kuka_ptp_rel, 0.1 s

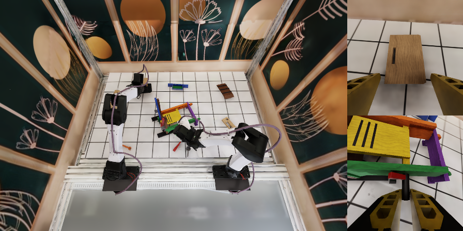R joints 62 90 40 -11 33 28, 241 -63 52, 68 9 -73, 33 -92 19, 14. L joints -9 131 94 -10 -10 -10, 585 240 45, 69 6 -72, 8 -100 0, 92. Camera -182 3 951, 51 1 -86, -1 -100 -1

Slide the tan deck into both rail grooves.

R: PTP_REL {A1 1.78, A2 2.80, A3 2.72, A4 -5.35, A5 6.13, A6 0.44}
R: GRIP(0.0)
L: PTP_REL {A1 0.01, A2 0.04, A3 0.10, A4 -0.05, A5 0.01, A6 0.01}
L: GRIP(92.6)
